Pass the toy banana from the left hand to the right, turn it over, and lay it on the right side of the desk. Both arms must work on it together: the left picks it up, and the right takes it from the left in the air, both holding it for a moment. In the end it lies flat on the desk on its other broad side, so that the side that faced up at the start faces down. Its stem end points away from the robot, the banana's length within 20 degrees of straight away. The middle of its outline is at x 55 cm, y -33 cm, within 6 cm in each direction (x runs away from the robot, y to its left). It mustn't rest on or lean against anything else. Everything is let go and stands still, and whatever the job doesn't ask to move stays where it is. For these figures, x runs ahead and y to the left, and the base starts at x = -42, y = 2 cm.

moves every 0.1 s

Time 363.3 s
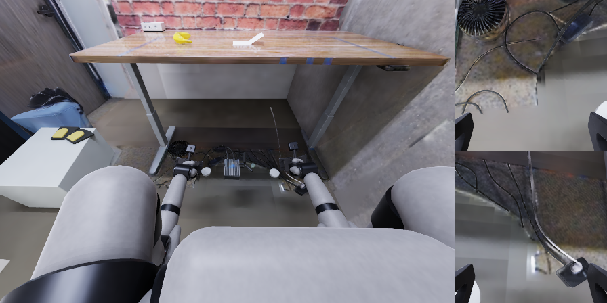C546 R583653385512565575598481501089e572601267 L444658383489568572598521495089e452602267

R498488491 L500486497
R495480479 L499472495
R494466472 L499456494
R496466464 L496452491
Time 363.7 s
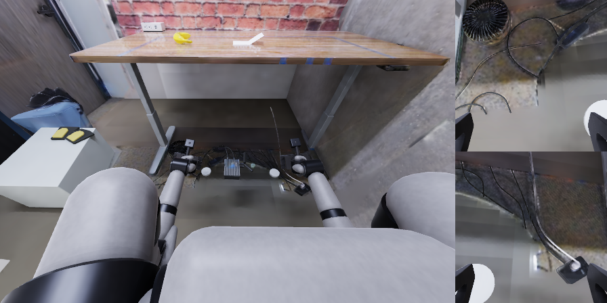C546 R580641379511565576598482501089e574603261 L445645382490568572598520494089e449602265

R497460466 L494449490
R496456470e499505480 L493448491
R496452474e498504488 L493447492
R495452476 L493446493
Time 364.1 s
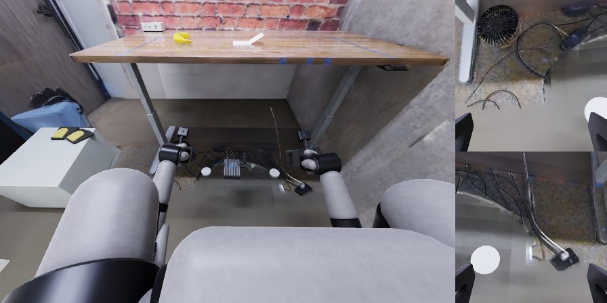C546 R579620368512565575598480501089e575604254 L442625378489569572598521496089e445600264

R494452481 L494445496
R495453485 L493446498
R496458489 L494453498
R496457493 L495457499
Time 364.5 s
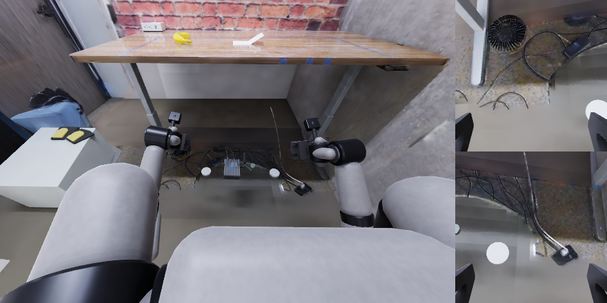C546 R576601362510565575598483502089e578601257 L439606376489568572598521496089e441596268

R500464494 L497464499
R502469497 L497466498
R501478497500501498500 L498475499
R501478497499501499500 L498476499
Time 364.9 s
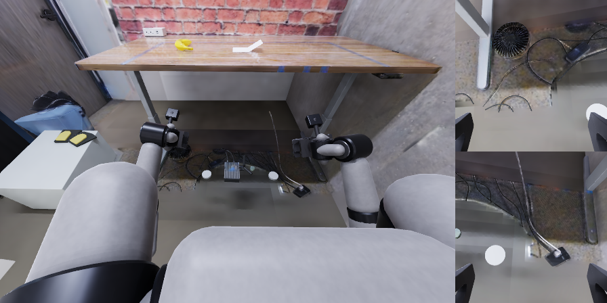C546 R576601361512565575598481501089e581600258 L438605376489568573598521496089e440596268

R499484496501501500500 L498485498
R499481495 L497482497
R499478495498500500500 L496477496
R500481496499500499500 L497480498e494468494
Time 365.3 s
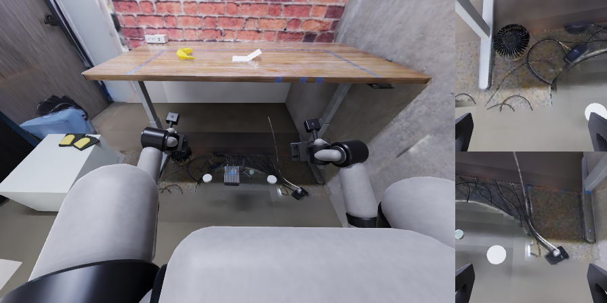C546 R576604360512565575598481501089e581601255 L437609376490567573598520495089e439597266

R500478496 L496478499e493467494
R500473498 L494477497
R500482496 L495481498
R499480496 L495479498
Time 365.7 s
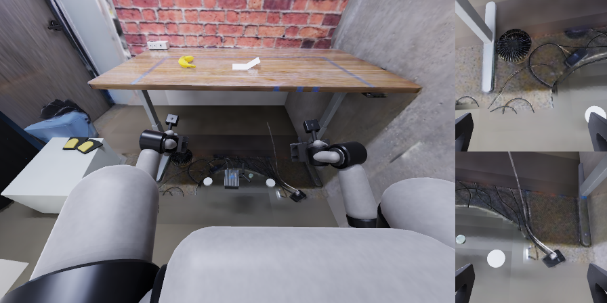C546 R576605360512565575598481501089e581601254 L436611376490568573598521495089e438596265

R499478497 L494478496
R500481497 L495481498
R500479496 L496478499
R499476498 L496477497
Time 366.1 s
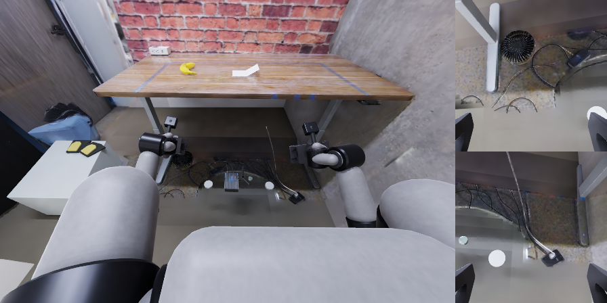C546 R575607359512565575598481501089e581602253 L434613376489568573598521495089e437597264

R499481497 L498482498
R499479497 L496479499
R499476497 L496477498
R500471500 L495472498
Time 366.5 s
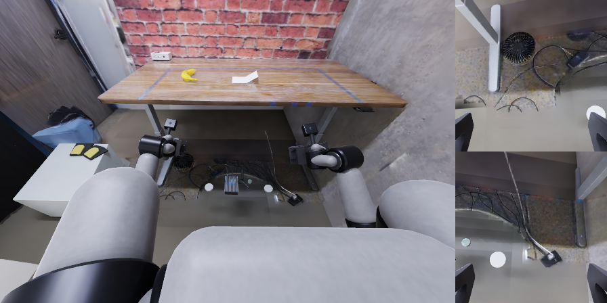C546 R575608359512565575598481501089e581602252 L433615375489568572598521495089e437597263

R500480498 L496479499
R500480497 L497479499
R499474498 L496477498
R499470499 L496472498
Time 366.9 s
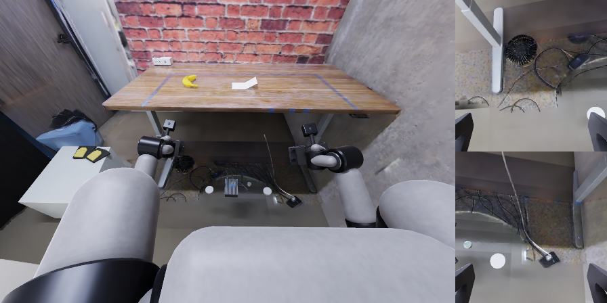C546 R575608359513565575598480501089e581602252 L432616375489568572598521495089e436597262

R499469500 L495468499
R499480498 L497479499
R500478498 L497479499497502499500
R499475499 L497478498493504499500e485460505
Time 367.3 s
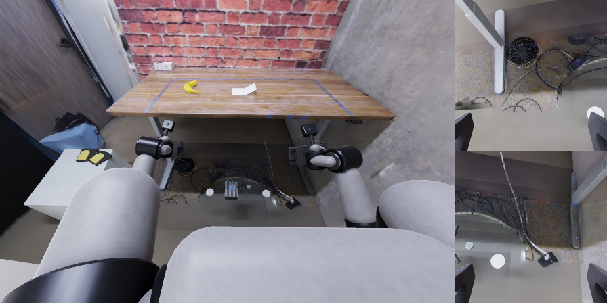C546 R575609359513566574598480501089e581602252 L430618375491570571598520493089e435595262

R499469500 L496470499491505499500e480451509
R499468500 L495462502492505500500
R500467500 L497463501491506499500
R500467500 L498467499490506498500
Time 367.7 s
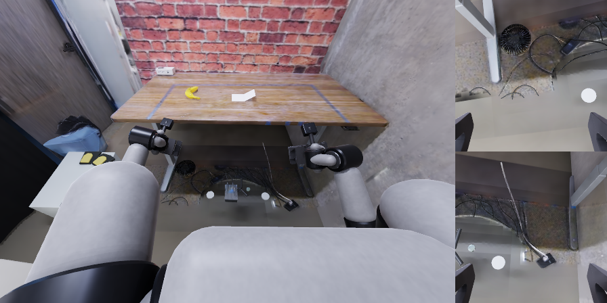C546 R574608359513566574598480501089e580602253 L429617375496579562597517484089e428588267

R500467500 L497466500491506499500
R499466501 L498465500491506499500
R499466501 L498466500490506499500
R500466501 L497465500491506499500
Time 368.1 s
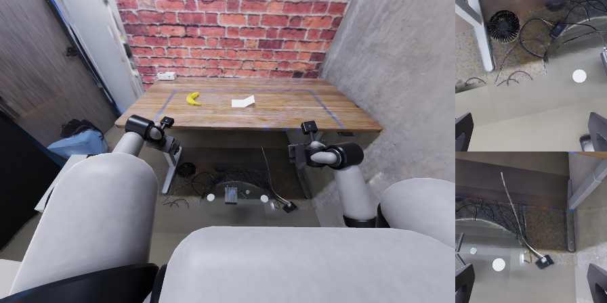C546 R574606360512566574598480501089e580602254 L428617374502586551596513474089e422578272

R500467501 L497463500491505499500
R500467502 L497464500491505499500e485434514
R500467502 L498464500491506499500e487432515
R500467502 L494461502492505500500
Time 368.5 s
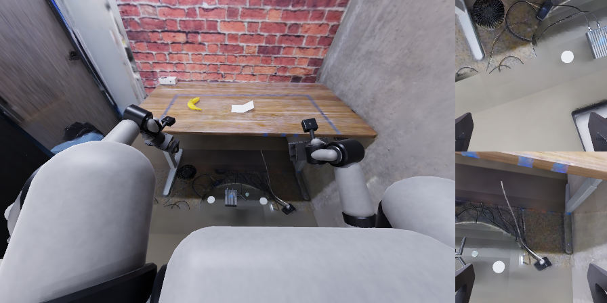C546 R574604361512566574598480501089e580602256 L428617373508592537593506464089e417566277

R500469502 L495462503492505500500
R501472502 L497465503492506500500
R501478502 L498471503493505500500
R500483501 L497475503494504500500
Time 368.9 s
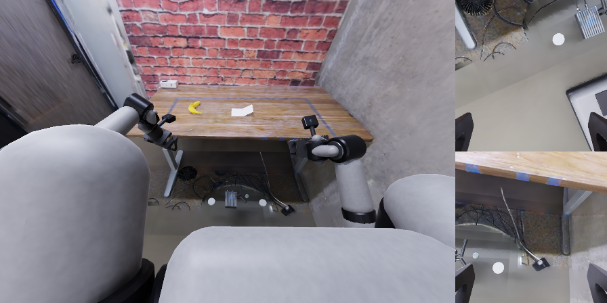C546 R574601362513566574598480501089e579601258 L428614373511596525590501457089e416554283

R500490501e499492502 L498484503497502500500e501472507
R500497499 L499491502
L500495501
L499497501
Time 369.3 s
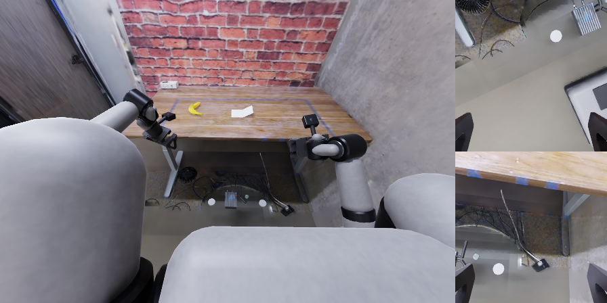C546 R574601362513565575598480501089e579601259 L428613374511597523590500456089e417550285

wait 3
B505500500
B510500500
B515499500
B518499500
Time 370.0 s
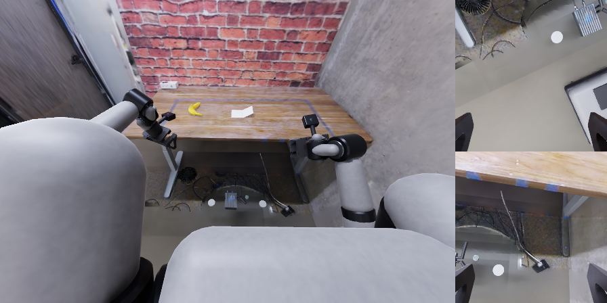C546 R574601362513565575598480501089e579601259 L427613374511597523590500456089e417550284

B519499500
B519499500
B519499500
B519499500
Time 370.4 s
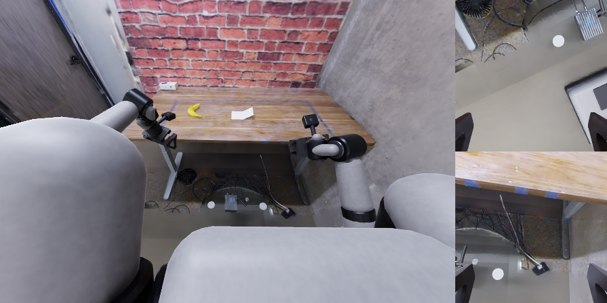C546 R574601362513565575598480501089e579601259 L427613374511597523590500456089e417550284

B519498500
B519498500
B520498500
B520498500
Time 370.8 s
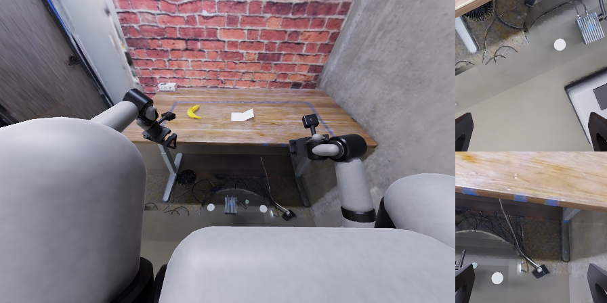C546 R574601362513565575598480501089e579601259 L427613374511597523590500456089e417550284

B520499500
B520499500
B519499500
B519498500
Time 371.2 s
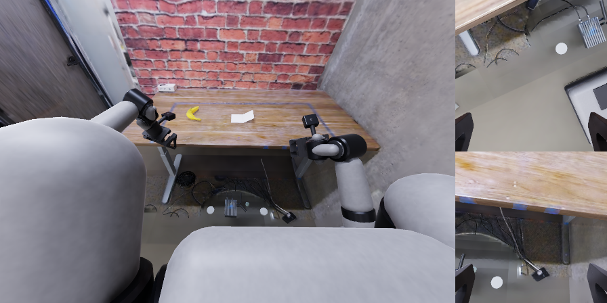C546 R574601362513565575598480501089e579601259 L427613374511597523590500456089e417550284

B519498500
B519498500
B519498500
B519499500
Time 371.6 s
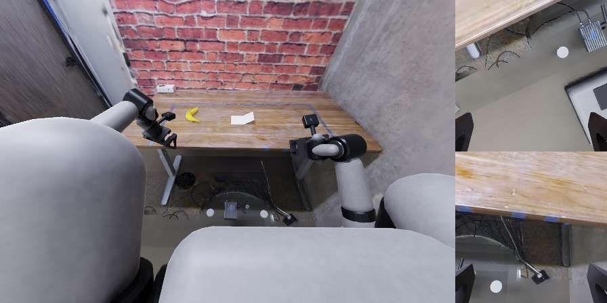C546 R574601362513565575598480501089e579601259 L427613374511597523590500456089e417550284

B520499500
B520499500
B520498500
B519498500
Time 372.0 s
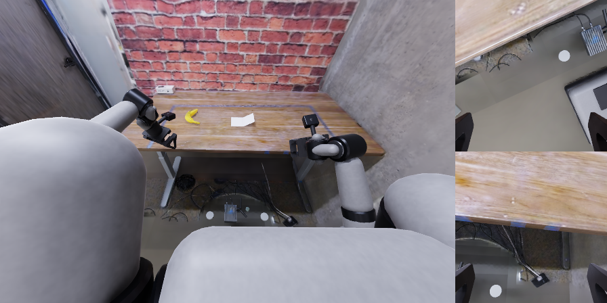C546 R574601362513565575598480501089e579601259 L427613374511597523590500456089e417550284

B519498500
B519498500
B519499500
B520499500
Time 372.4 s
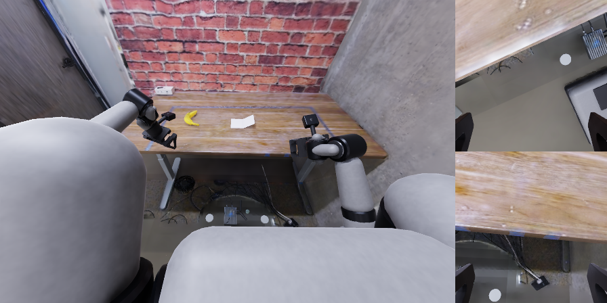C546 R574601362513565575598480501089e579601259 L427613374511597523590500456089e417550284

B520499500
B520498500
B519498500
B519498500
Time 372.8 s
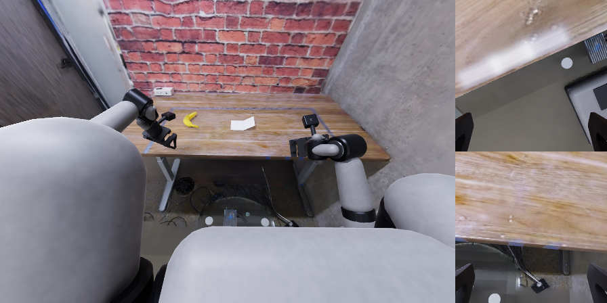C546 R574601362513565575598480501089e579601259 L427613374511597523590500456089e417550284

B519498500
B519499500
B520499500
B520499500
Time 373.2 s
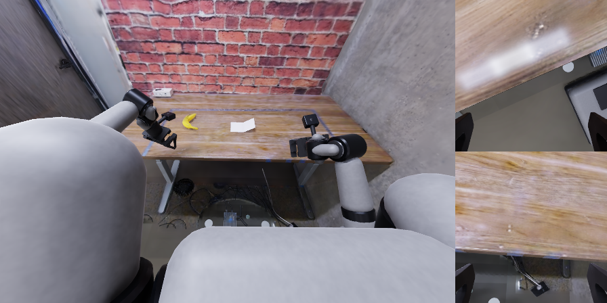C546 R574601362513565575598480501089e579601259 L427613374511597523590500456089e417550284

B520498500
B519498500
B519498500
B519498500
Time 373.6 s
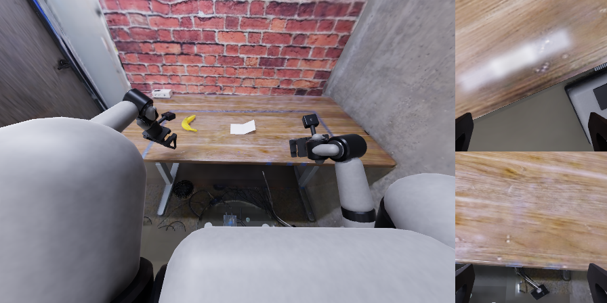C546 R574601362513565575598480501089e579601259 L427613374511597523590500456089e417550284

B519499500
B520499500
B520499500
B520498500
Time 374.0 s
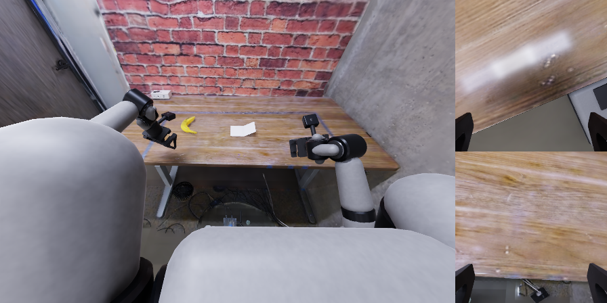C546 R574601362513565575598480501089e579601259 L427613374511597523590500456089e417550284

B519498500
B519498500
B519499500
B519499500
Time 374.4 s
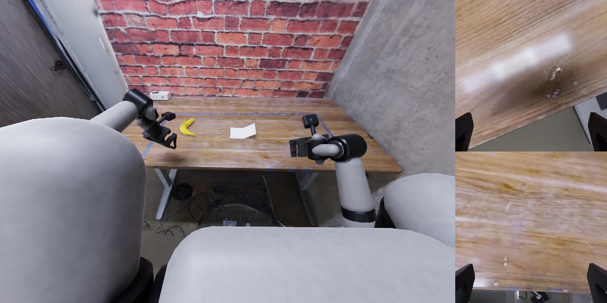C546 R574601362513565575598480501089e579601259 L427613374511597523590500456089e417550284

B520499500
B520498500
B520498500
B519498500
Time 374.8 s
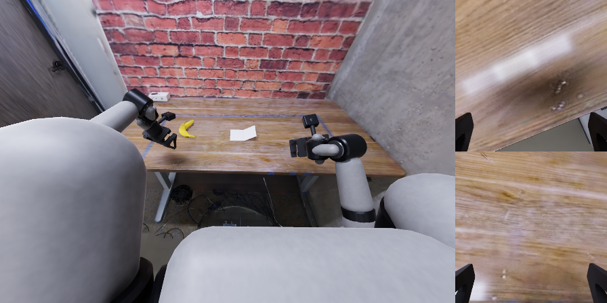C546 R574601362513565575598480501089e579601259 L427613374511597523590500456089e417550284

B519498500
B519499500
B519499500
B519499500
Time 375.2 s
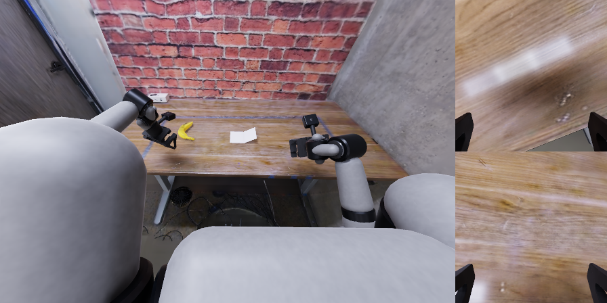C546 R574601362513565575598480501089e579601259 L427613374511597523590500456089e417550284

B519498500
B519498500
B520498500
B520498500
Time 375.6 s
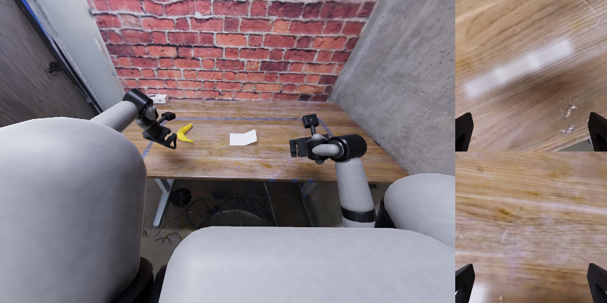C546 R574601362513565575598480501089e579601259 L427613374511597523590500456089e417550284

B520499500
B520499500
B519499500
B519498500
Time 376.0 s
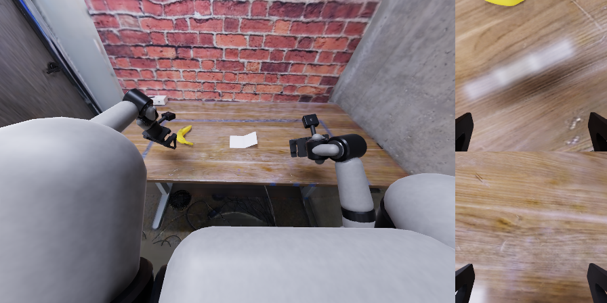C546 R574601362513565575598480501089e579601259 L427613374511597523590500456089e417550284

B519498500
B519498500
B519498500
B520499500
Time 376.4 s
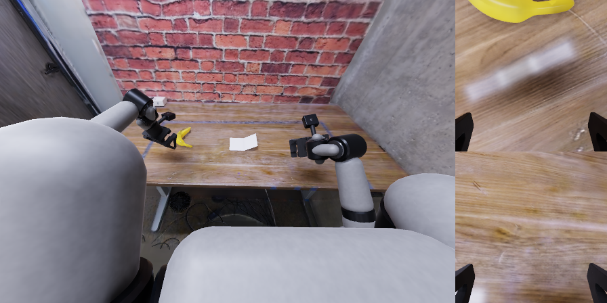C546 R574601362513565575598480501089e579601259 L427613374511597523590500456089e417550284

B520499500
B520499500
B519498500
B519498500
